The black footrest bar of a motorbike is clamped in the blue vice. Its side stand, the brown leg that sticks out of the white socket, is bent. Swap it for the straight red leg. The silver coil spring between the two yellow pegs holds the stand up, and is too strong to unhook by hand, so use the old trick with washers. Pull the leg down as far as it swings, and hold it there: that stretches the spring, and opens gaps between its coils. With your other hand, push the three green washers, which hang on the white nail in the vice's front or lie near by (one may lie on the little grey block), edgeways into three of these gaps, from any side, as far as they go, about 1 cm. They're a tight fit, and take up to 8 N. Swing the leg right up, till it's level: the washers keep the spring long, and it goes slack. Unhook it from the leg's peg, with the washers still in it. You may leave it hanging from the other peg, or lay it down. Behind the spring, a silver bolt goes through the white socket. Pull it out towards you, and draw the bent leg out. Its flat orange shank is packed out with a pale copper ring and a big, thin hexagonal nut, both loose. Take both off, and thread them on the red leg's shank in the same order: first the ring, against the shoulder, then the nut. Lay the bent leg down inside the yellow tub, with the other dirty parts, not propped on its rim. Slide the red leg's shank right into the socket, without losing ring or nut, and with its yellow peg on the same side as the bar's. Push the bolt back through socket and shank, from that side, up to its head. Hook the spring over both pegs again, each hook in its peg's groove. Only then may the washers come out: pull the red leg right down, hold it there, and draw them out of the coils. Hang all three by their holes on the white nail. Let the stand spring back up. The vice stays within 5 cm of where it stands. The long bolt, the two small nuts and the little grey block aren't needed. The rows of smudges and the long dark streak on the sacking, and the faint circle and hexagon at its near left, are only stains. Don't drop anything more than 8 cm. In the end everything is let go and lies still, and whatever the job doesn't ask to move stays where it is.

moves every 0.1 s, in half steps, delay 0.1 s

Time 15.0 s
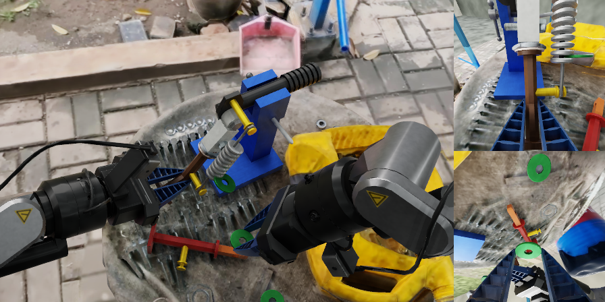C560 R519682324449586503456477413037e601628277 L497694353582533546549498413016e399655271

R499472595458552529490 L503502496
R475494569468536519490 L503502496
R469502547484520509490 L503504496
R478502520493508503490 L503504496
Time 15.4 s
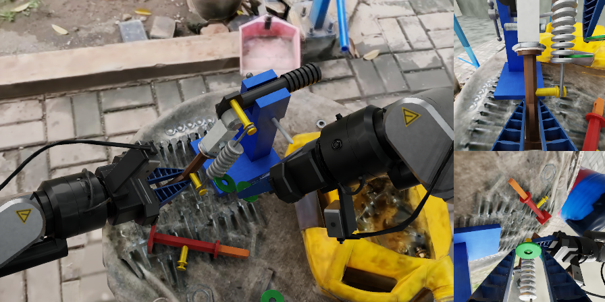C560 R518677340436577501441451436037e596629282 L497694353582533546549498413016e399655271

R495500507e495488507 L503502496
Re500488502 L503502496
R504500503 L503504496
L503504496
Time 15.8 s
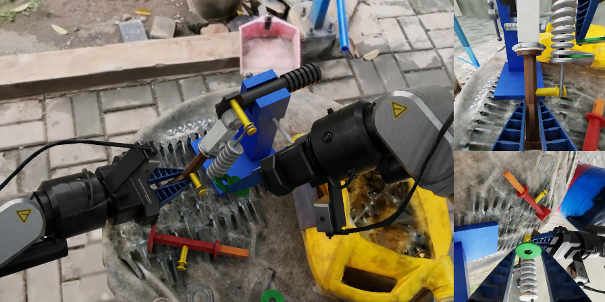C560 R516677342435576501440450438037e594629284 L497694353582533546549498413016e399655271

L503502496
L503502496
L503504496
L503504496
L503502496
L503502496
L503504496
L503504496
R497500504 L503502496
R495500507 L503502496
R492498511 L503504496
R490498512 L503504496
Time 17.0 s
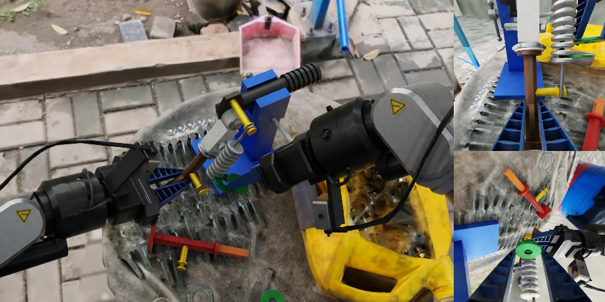C560 R515677343435576502439450439037e592629284 L497694353582533546549498413016e399655271

R488498512 L503502496
R488498512 L503502496
R487496516e488482512 L503502496
R485492518e488480512 L503504496
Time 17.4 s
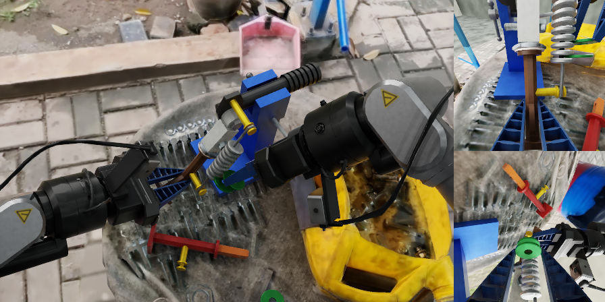C560 R513677345436577501439449439037e590628286 L497694353582533546549498413016e399655271

R494494511 L503504496
R497496506 L503502496
R497496506 L503502496
R497496506 L503504496
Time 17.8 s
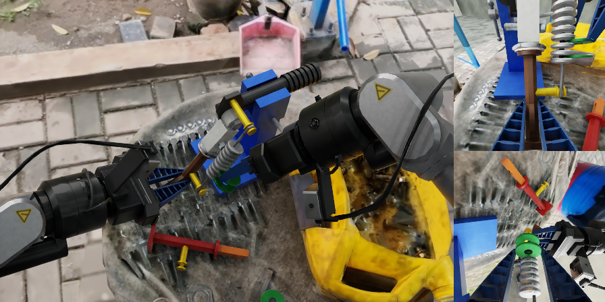C560 R513677346436577500439450439037e589626287 L497694353582533546549498413016e399655271

R497496506 L503504496
R497496506 L503502496
R497496506 L503502496
R497496506 L503504496
R497496506 L503504496
R497496506 L503502496
R497496506 L503502496
R497496506 L503504496
R497496506 L503504496
R500498502500500502514 L503502496
R500500500500500500514 L503502496
R519482497500500500510 L503504496
R536464494 L503504496
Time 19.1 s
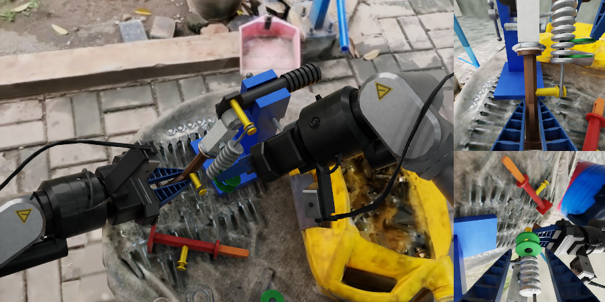C560 R513676346435576500439449439049e590626287 L497694353582533546549498413016e399655271

R557480466512494500500 L503502496
R567508435522488500500 L503502496
R566550404525474488500 L503504496
R552568396525462476500 L503504496
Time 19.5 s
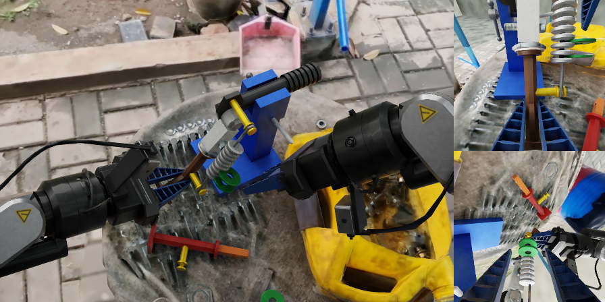C560 R523674338436577505444458429049e600624278 L497694353582533546549498413016e399655271

R536576393524452468500 L503502496
R533578396523448464500 L503502496
R527574399523450466500 L503504496
R526572403522452469500 L503504496
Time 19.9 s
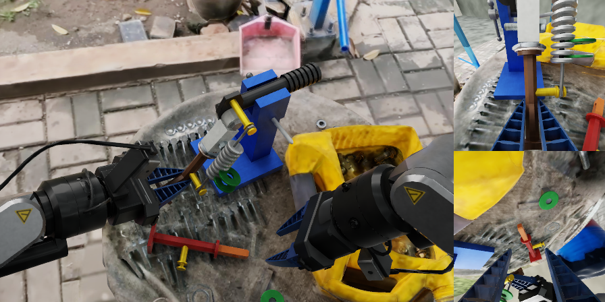C560 R531689319454589502465484408049e608623269 L497694353582533546549498413016e399655271

R522556423518464479500 L503502496
R521542441513476486500 L503502496
R514522468505488493500 L503504496
R507508485 L503504496
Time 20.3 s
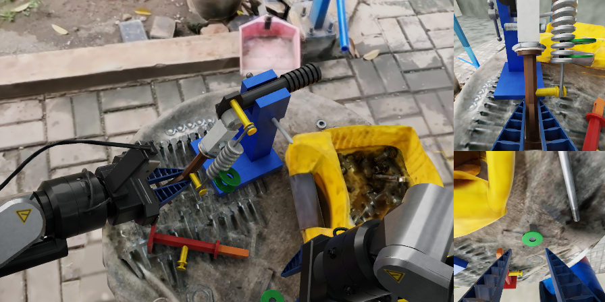C560 R535698306466594505485500401049e612622264 L497694353582533546549498413016e399655271

R503502496 L503502496
R503502496 L503502496
R503502496 L503504496
R502502498 L503504496
R502502498 L503502496
R502502498 L503502496
R503502496 L503504496
R503502496 L503504496
R502500498 L503502496
L503502496
L503504496
R494524499 L503504496
R487546502500502500500 L503502496
